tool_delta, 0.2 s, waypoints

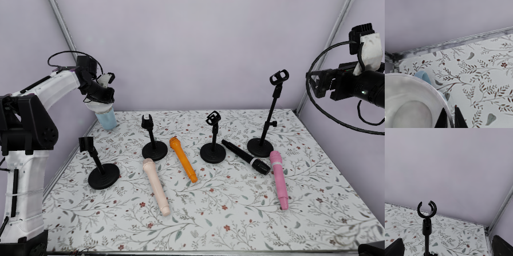R 352 184 443, -17 11 98, 97 -15 18, 92. L -389 417 708, 7 78 63, 98 8 -20, 9. Camera 579, -1 64 77, 100 1 0

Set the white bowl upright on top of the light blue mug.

R500500500 L510502491500503498493
